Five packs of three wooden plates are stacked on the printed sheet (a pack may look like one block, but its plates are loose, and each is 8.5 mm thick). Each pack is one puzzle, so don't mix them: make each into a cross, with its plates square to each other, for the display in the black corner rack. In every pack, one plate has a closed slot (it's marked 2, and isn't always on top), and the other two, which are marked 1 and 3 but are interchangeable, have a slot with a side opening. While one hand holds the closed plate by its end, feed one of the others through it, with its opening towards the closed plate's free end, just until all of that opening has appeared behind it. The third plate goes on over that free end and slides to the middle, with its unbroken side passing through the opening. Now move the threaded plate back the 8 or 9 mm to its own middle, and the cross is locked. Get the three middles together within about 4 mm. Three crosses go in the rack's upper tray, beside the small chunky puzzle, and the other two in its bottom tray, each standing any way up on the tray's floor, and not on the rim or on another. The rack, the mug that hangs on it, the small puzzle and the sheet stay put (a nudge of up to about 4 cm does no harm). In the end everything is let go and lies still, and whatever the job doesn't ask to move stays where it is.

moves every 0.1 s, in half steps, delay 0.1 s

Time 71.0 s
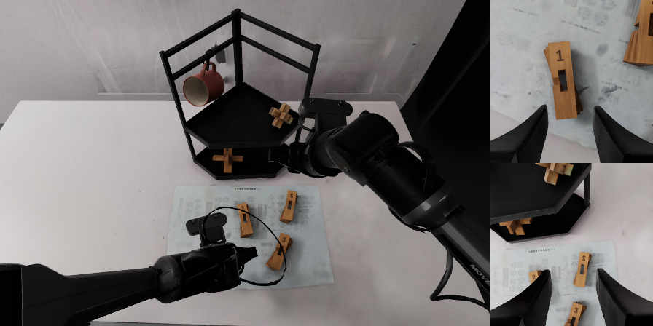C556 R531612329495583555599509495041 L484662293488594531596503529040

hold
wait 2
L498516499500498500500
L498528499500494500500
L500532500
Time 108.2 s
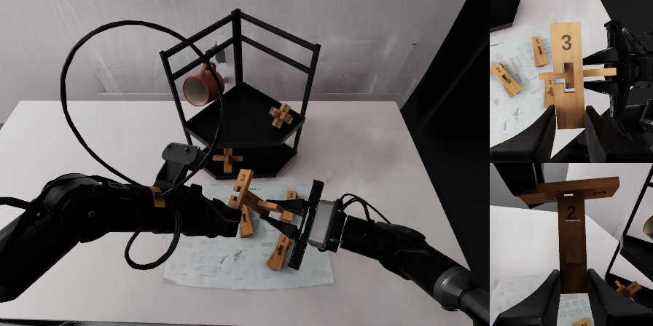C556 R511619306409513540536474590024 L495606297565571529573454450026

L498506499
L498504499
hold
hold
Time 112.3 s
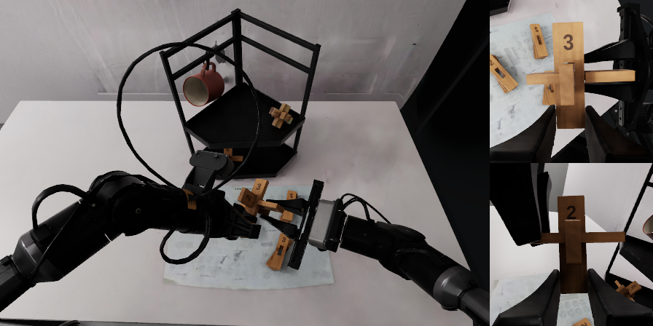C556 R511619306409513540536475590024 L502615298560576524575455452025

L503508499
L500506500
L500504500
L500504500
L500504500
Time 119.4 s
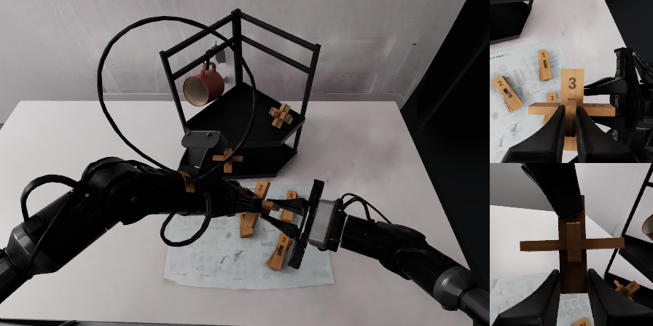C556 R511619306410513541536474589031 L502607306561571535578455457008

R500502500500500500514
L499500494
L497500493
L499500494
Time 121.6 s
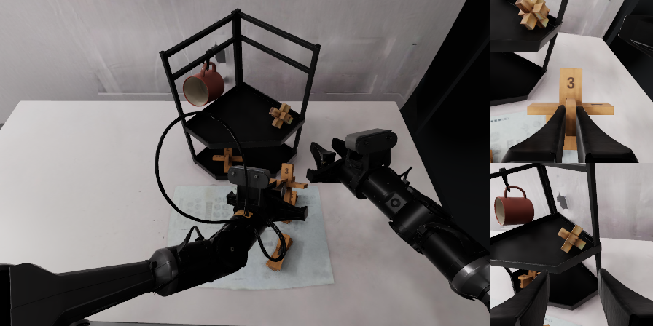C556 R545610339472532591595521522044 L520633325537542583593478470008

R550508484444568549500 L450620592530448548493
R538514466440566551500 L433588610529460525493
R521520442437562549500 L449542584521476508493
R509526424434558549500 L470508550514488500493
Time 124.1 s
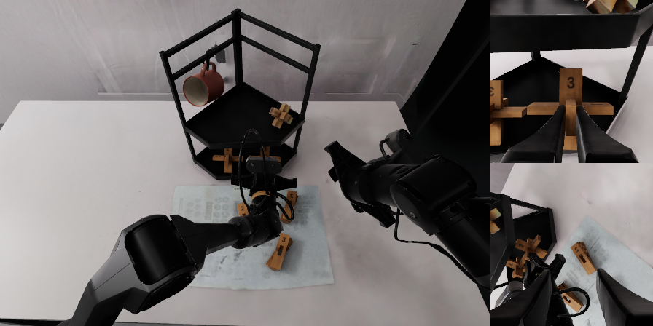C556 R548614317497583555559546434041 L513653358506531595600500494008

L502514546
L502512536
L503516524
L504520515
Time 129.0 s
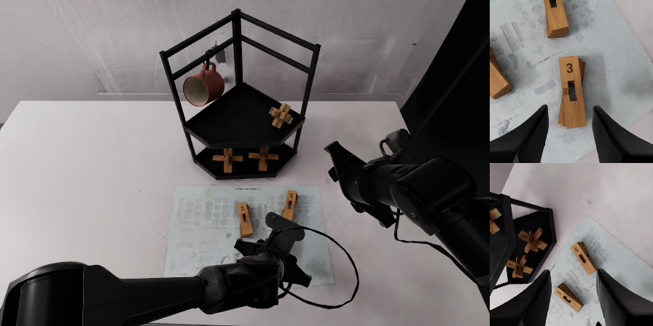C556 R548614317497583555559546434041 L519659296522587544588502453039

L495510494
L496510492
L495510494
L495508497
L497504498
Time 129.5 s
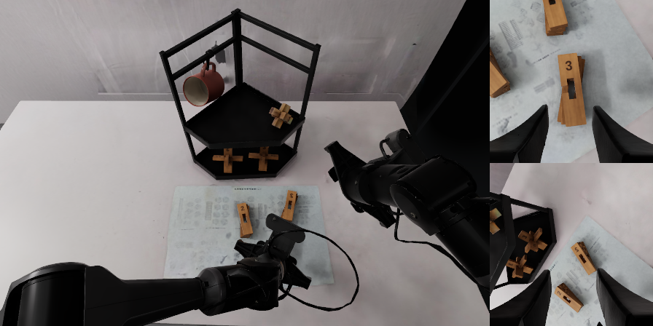C556 R548614317497583555559546434041 L519660295521587544588503452039

hold
hold
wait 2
L504518498500488500500
L507530497500480500500
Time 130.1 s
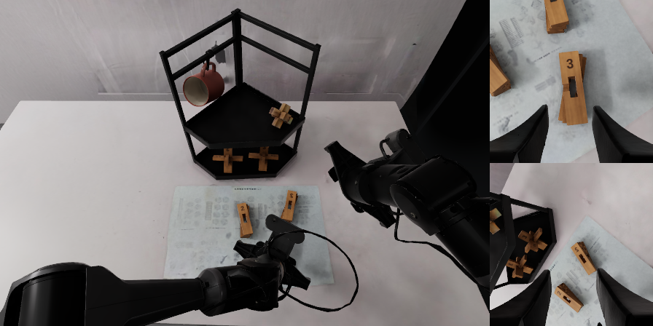C556 R548614317497583555559546434041 L518661295520588544588503453039

L509534497501474498500
L512518501501482496500
L510512502501488496500
L510510502501494496500
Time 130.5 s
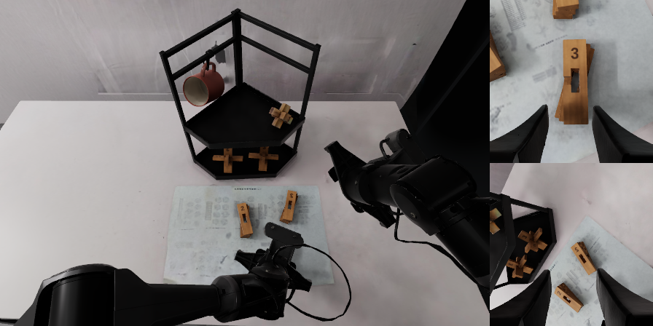C556 R548614317497583555559546434041 L518667294514588546593505463039

L510512502
L510510502
L510510502
L510512500
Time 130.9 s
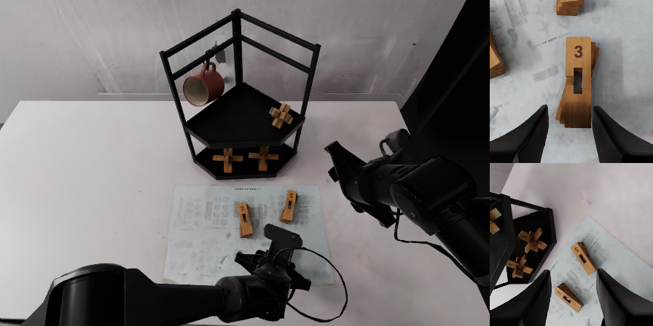C556 R548614317497583555559546434041 L518669294513588547593505465039

L508514498
L506512499
L506506499
L506502499
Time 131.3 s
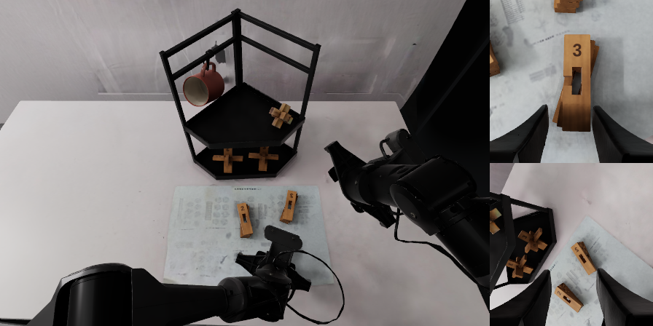C556 R548614317497583555559546434041 L518671294513587547593505465039

L506500499
L506500499
L506500499
L506500499
hold
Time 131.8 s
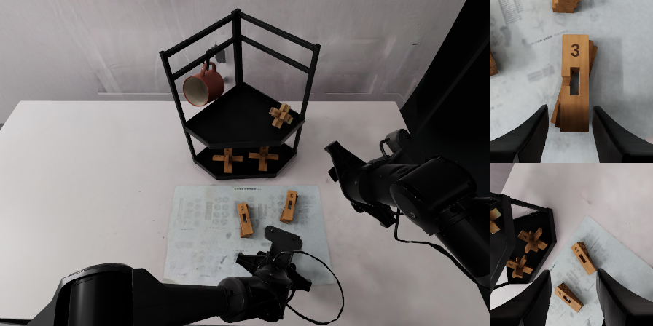C556 R548614317497583555559546434041 L519671294514587547593504465039

hold
hold
hold
L500500500500498500473
L500498500500498500473
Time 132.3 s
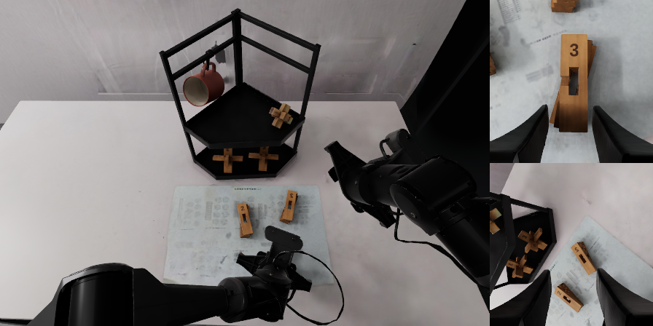C556 R548614317497583555559546434041 L519671294514587546593504465027

L500498500500498500486
L502498501500500500489
L502498501500500500489
L503498499500500500489
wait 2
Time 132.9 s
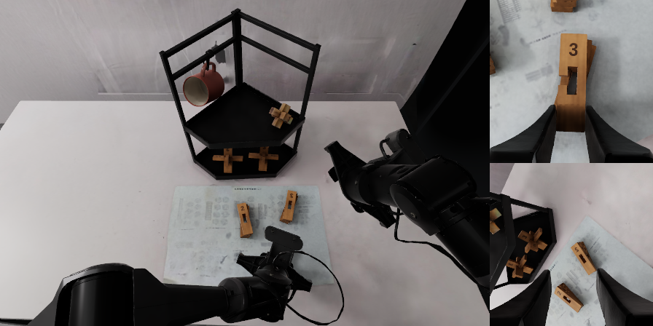C556 R548614317497583555559546434041 L519671294514587546593503465025

hold
hold
L497468505501502498490
L493436510502504497490
L468414536511522484490
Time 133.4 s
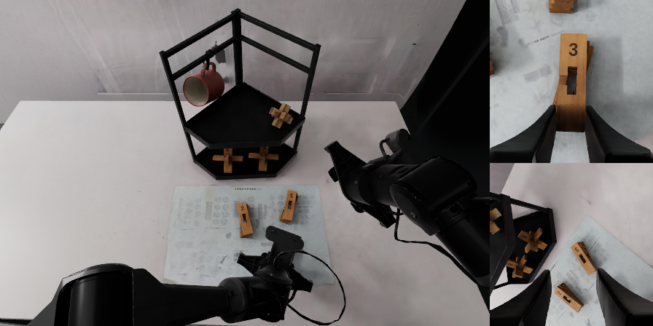C556 R548614317497583555559546434041 L519669294515587546593503463025

L442404562519540469490
R462542488486490493500 L419416575525552461490
R423582478473480486500 L415424573530558460490
R401616463463474479500 L414426560535556461490
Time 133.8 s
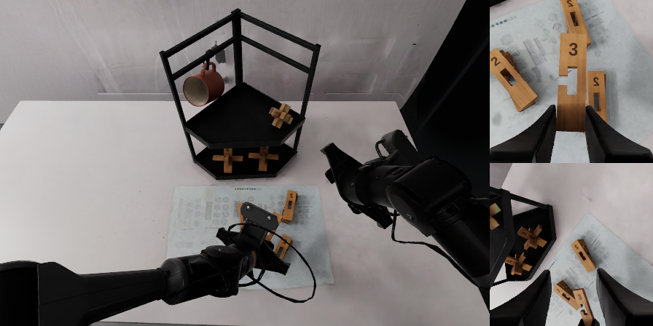C556 R542618315496586551563542435041 L507655306541577549582492444025

R401632450459472474500 L413424552536552462490
R412636434462472471500 L414424540540546464490
R420638422464474468500 L416426529538544466490
R435638415468476466500 L412424524540540467490
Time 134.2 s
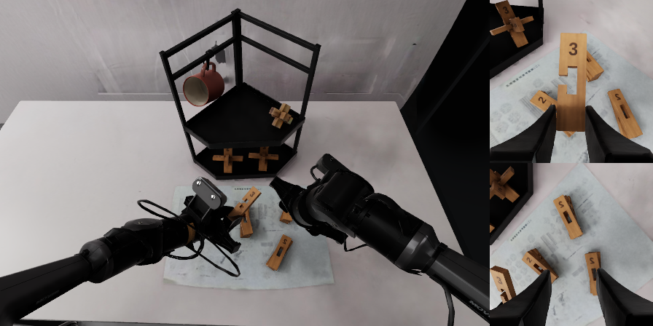C556 R525637306501594533579520441041 L491643316567556549565489424025

R448636413472476463500 L408422524537538467490
R472628432481482472500 L441446508525528478490
R489622453488490479500 L476474493514518488490
R499582477494496488500 L500492490505510496490
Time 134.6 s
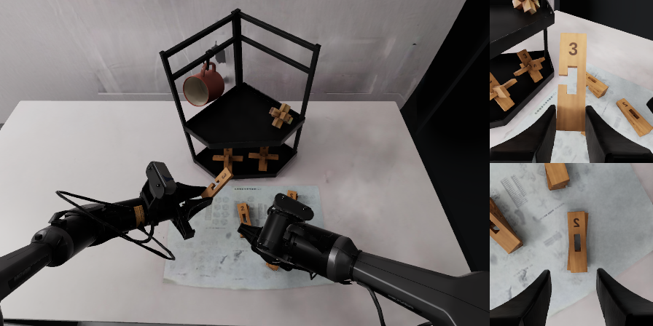C556 R518657294513597522587500451041 L479634320580538546552494415025

R504546491497500493500 L502496494
R505520496 L501498496
R509514497 L501498496
R509514497
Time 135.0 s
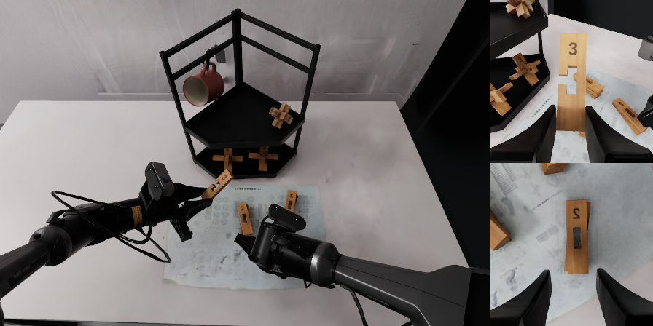C556 R517661294513597522587499451041 L480634320581538545550495413025

R509514497
R508512496
R504508498
R503504499
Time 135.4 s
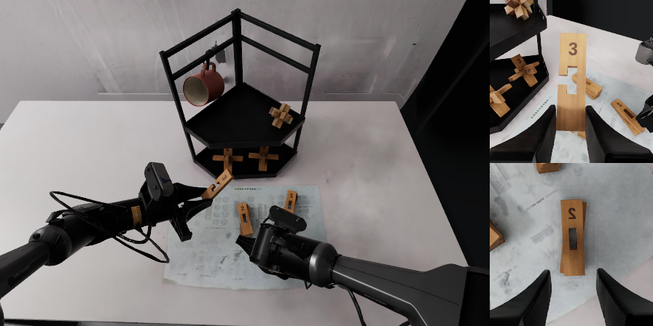C556 R518663294515597521587497451041 L480633319582537544549495413025

hold
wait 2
R499516502
R499530502500498500500
R499534502
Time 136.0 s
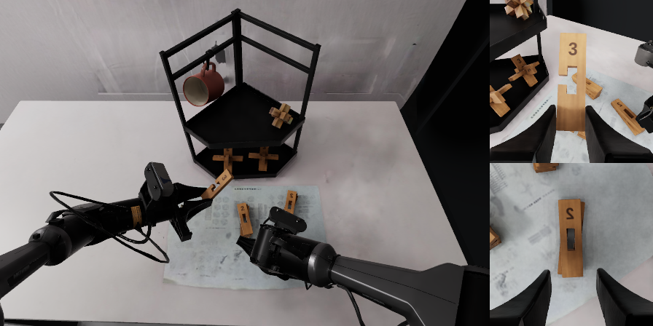C556 R518665293516596521587496451041 L480633319582537544549495413025

R499530502
R499524502
R500520500
R500518500
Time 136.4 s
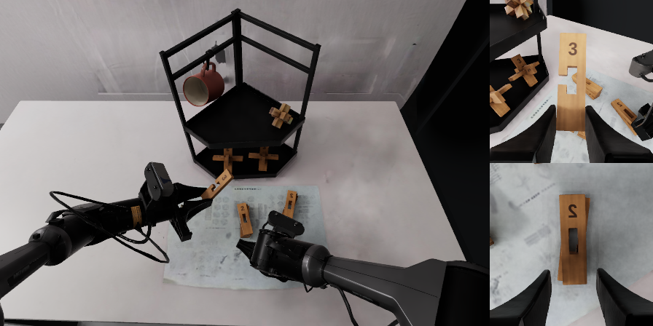C556 R518669294515597521587497452041 L480633319582537544549495413025

R500516500500498500500
R500516500
R500516500
R499512502
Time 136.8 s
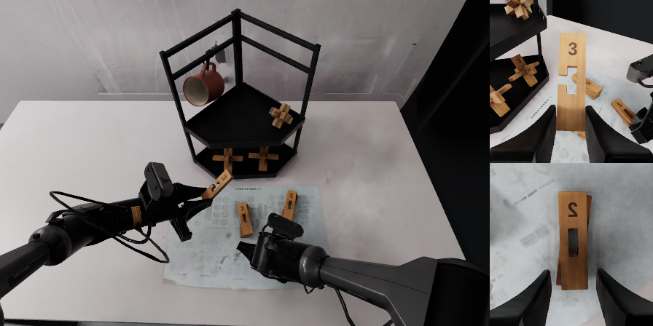C556 R518672294515597521588497452041 L480633319582537544549495413025

R499506502
hold
hold
hold
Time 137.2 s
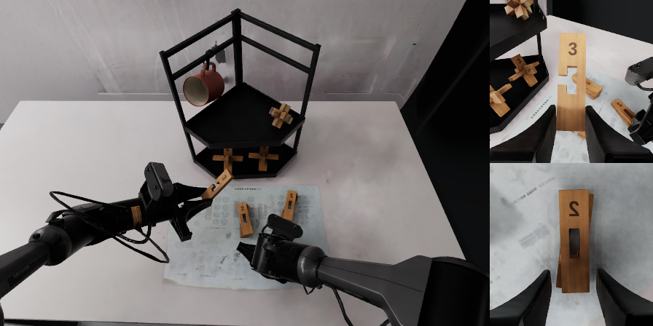C556 R518673294515597522588497452041 L480633319582537544549495413025

R500500500499500502471
R500500500499500502471
R500500500500500500485
R501500498500502500488
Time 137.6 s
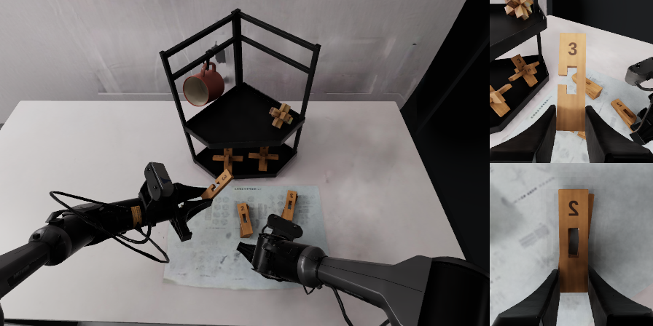C556 R518673294515597522588497452025 L480633319582537544549495413025

R501500498500502500488
R500500500500500500488
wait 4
R503470499496500502490
R505440496493498503490
R508426489478490514490
R506422480466484525490
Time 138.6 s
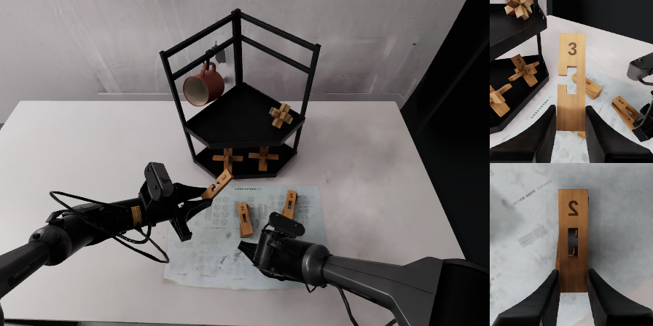C556 R519669293514597519588497453024 L480633319582537544549495413025

R499426477462476537490
R487426476465470546490
R475416487477466557490
R468408497487464564490
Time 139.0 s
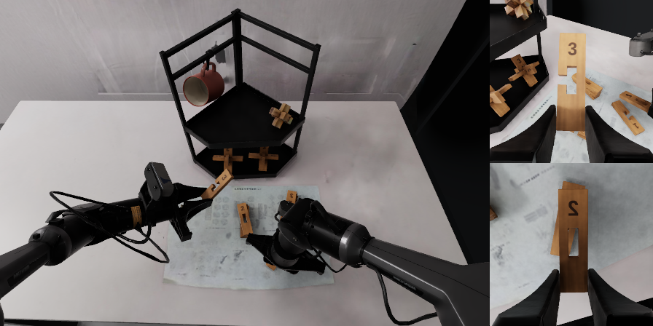C556 R520657291490599498593508465024 L480633319582537544549495413025

R464396509503464570490
R463386518513464572490
R467372530529466574490
R471364538541468575490
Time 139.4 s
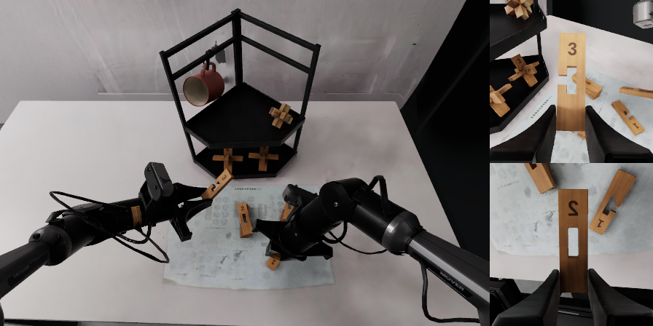C556 R516642294454589495588544483024 L480633319582537544549495413025

R480356547555474572490
R488350552564478569490
R492392536546486546490 L530508453506526502490
R494438515526492525490 L561516409512554504490
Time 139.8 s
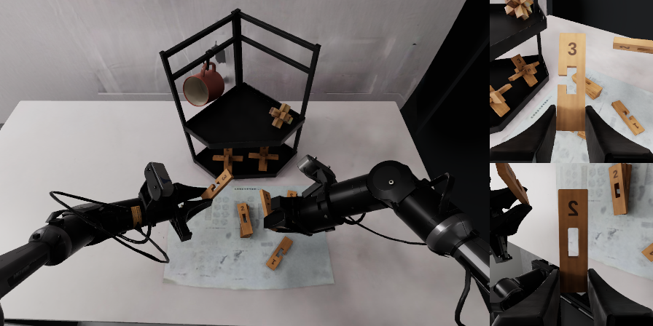C556 R514622302426566511567574510024 L480634319582537543548495412025

R494470501510496510490 L568508413513552502490
R497480498505498506490 L561496440509538501490
R497482498504498505490 L547486474504518501490
R497482498504498505490 L541480494503506499490
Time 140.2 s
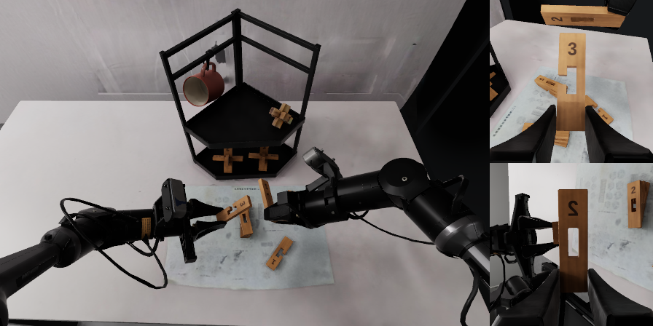C556 R514621303424564512565575512024 L490635306590536523525500403025

R497486498 L524482504
R498488499 L512486511
R497492501 L505486511
R499494502 L503486509
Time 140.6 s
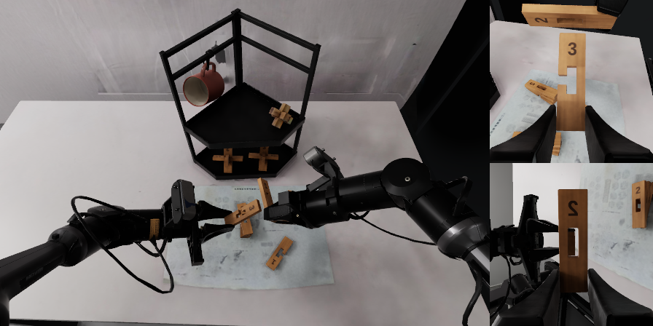C556 R513620302423562512564576513024 L493634306590537521523500403024

R499496502 L503486509
L503486509
L504488508
L502492504
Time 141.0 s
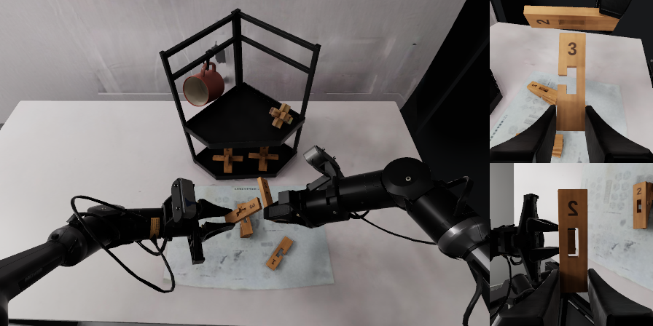C556 R513619302423562512563576513024 L493633307590537523524501403024

L501496503
hold
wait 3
L505496503496502499490
L511492508494502498490
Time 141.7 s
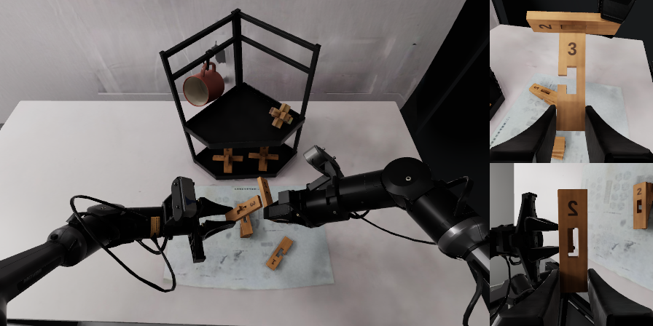C556 R513619302423562512563576514024 L494632307590536524525501403024

L514492507
L514498500
L509504497
L508504496
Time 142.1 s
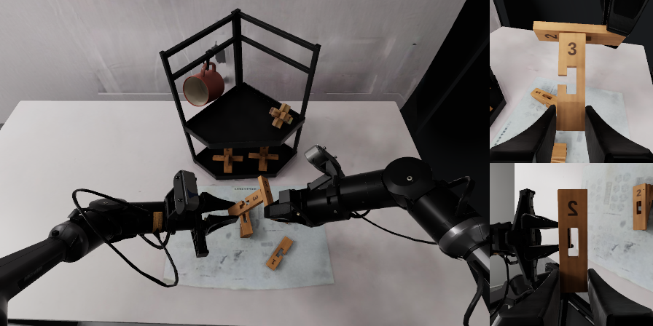C556 R514619303423562513563576513024 L495630309590536524526499403024

L506504495
L505504496
L505504496
L505504496
L505502496
